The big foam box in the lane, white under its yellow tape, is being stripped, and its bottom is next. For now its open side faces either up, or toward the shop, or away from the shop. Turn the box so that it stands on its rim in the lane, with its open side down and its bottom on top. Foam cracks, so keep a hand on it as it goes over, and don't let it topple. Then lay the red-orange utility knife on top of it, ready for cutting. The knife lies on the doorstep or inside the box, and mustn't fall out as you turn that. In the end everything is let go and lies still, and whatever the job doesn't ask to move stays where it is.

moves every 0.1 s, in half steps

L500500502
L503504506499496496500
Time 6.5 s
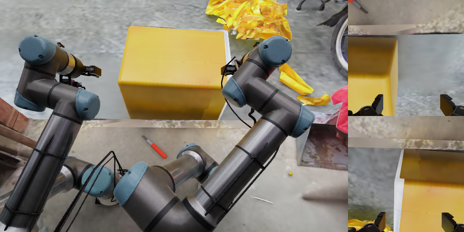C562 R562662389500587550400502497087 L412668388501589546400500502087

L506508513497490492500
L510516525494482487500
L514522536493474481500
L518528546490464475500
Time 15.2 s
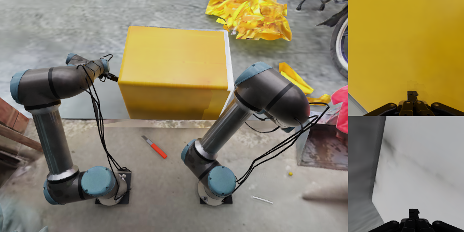C562 R589762448437551559426438474000 L422761452585551489531434432001

R476494502500488500500 L523502506499512482500
R478496502500488500500 L523502506499512482500
R478496502500488498500 L523502506499510484500
R480496503500490498500 L521502505499510484500
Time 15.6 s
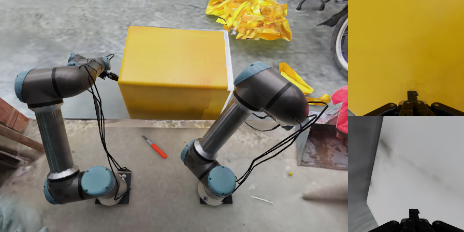C562 R586762448434550556427438470000 L425761453588545485523431431001

R482496503500490498500 L519502505500510486500
R484496503502492498500 L517502503498508488500
R486494502502492500500 L517502503498508488500
R488494502502494500500 L515502504498506490500
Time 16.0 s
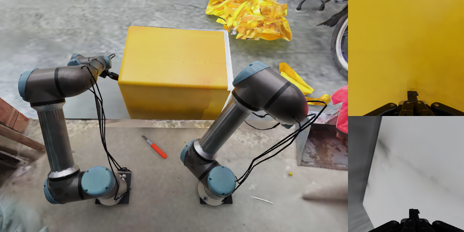C562 R585762448433551554428438468000 L427761453590540481517430430001

R488494502 L513502502499504494500
R488496502 L513502502
R490496502 L510502500
R490496502 L510502500
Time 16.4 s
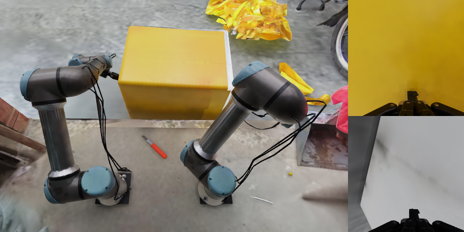C562 R583762448432550553429438467000 L428761453590538480514430430001

R490496502 L510502500
R490496502 L510502500
R490496502 L510502498
R490496502 L510502498
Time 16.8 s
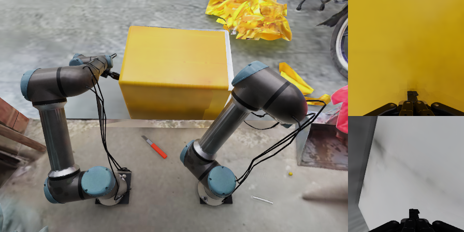C562 R582762448432550553429438467000 L429761454590538480514430430001

R490496502 L510502498
R490494502 L510500498
R490494502 L510500498
R490494504 L510500498
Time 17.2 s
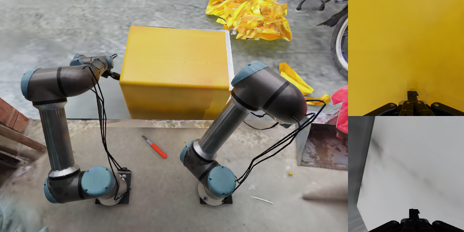C562 R582762448432550553429438467000 L430762453590538480514430430001

R490496502 L512500498
R490496502 L510498500
R490496502 L510498500
R490496502 L510498500
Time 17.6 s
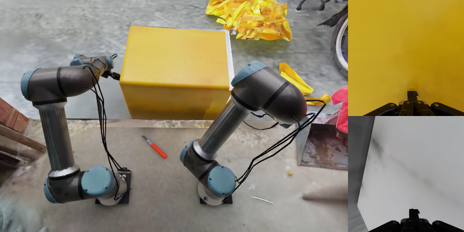C562 R582762448432550554428439467000 L430762453590538480515430430001

R490496502 L510498500
R488496502 L510498500
R488496502 L510498498
R488496502 L510498498
R488498500 L510498498
R488472510496496501500 L505474505496500499500
R485448521492496501500 L500450512494498499500
R478412540480498503500 L494412525482492501500
R473382557470498505500 L488382537470486505500
R468372572459500507500 L481372546459482507500
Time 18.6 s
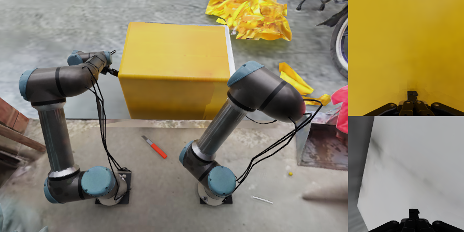C562 R581753452432553550429436471000 L429753456590538480517425436001

R464370585450500506500 L478370552451478508500
R460378590444500507500 L477380555445476509500
R459386592442500506500 L475388557443476510500
R462396586440502506500 L478400552441476508500
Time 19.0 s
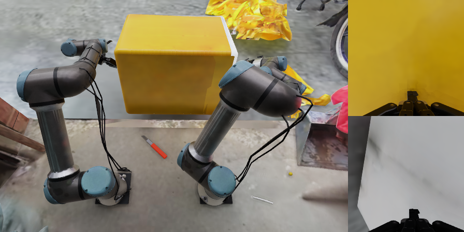C562 R578739463430561537431429486000 L425738462591537481526414455001

R462410577440504506500 L480414548439476508500
R469422556438506504500 L486428537439478508500
R474430539438508504500 L492436526437478511500
R479442518438508502500 L496448515437480511500
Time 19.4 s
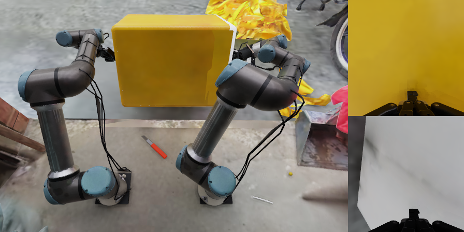C562 R576729470430567523432427507000 L423729467591536480532407481001

R483452505438510502500 L499458506437482511500
R485466492438512502500 L502472502437482511500
R485476486438512502500 L502482498437484511500
R485490482437514501500 L503496495435484511500
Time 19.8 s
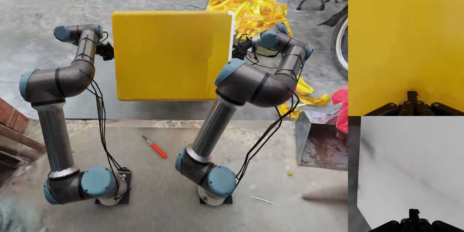C562 R575725470430571509434431529000 L422725467591535478537407508001

R484500480435514501500 L503506495435486513500
R486514478437514501500 L503520495435486513500
R486524478437514501500 L503530495435486513500
R487522482451510500500 L505526495451490510500
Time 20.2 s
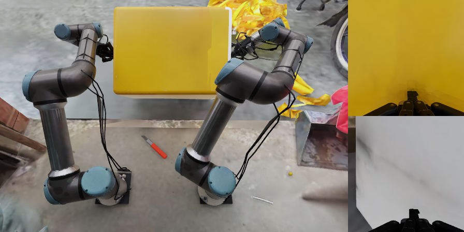C562 R575727468430571494437441550000 L422726467591533475541415534001

R487528484455508499500 L505532495457490509500
R487532486459508499500 L506536497459492509500
R488536488461508498500 L506540497461492509500
R488540490461508498500 L506544497461492509500
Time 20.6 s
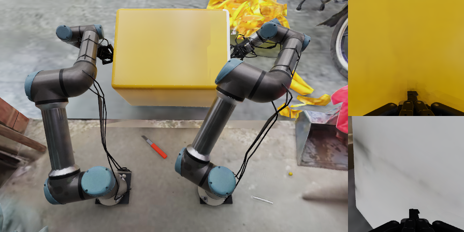C562 R574731466430569485438451562000 L422730466591532473542424550001

R488542492464506500500 L506548497463492508500
R488544492465506500500 L506550499465492508500
R488544492467506499500 L506550499467492508500
R489544494471506499500 L506550499471494507500
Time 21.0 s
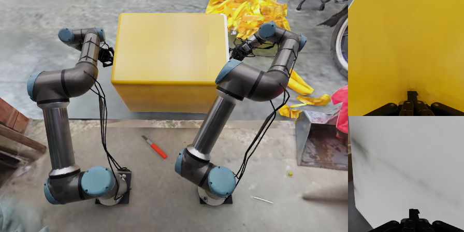C562 R574736465429567477440461570000 L422736466591531471542434562001

R491544495473504498500 L506550499473494507500
R491544497476504500500 L506552499477496506500
R491546497478502500500 L506552501477496506500
R492546499478502500500 L504552501479496506500
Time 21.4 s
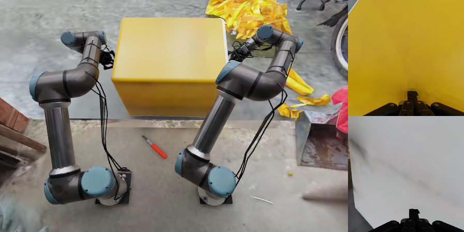C562 R574742464429565472442469575000 L421742466590531470543442569001

R492544499480502499500 L504548501481496505500
R492538499486502498500 L504544501484496503500
R492534499490502500500 L504538499490498502500
R494528499 L504534499494500501500
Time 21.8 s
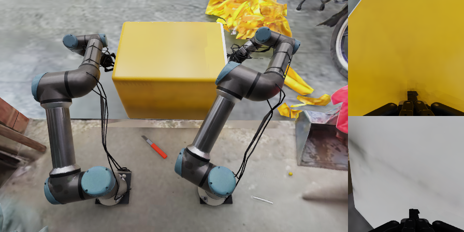C562 R574747464429563468443475578000 L421747466590530469543447574001

R494526501 L502532500
R496524501 L500530500
R498524500 L500530500
R508512501 L488516502
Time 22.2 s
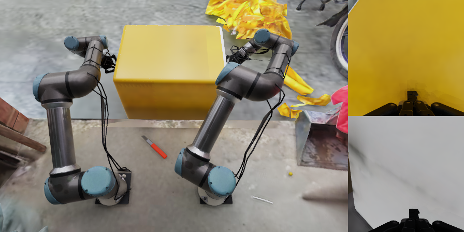C562 R574750464429562468443475578000 L421750466590530469543448574001

R518502499 L478504502
R530492499 L468496501
R538482500 L461488498
R542478499 L459484499
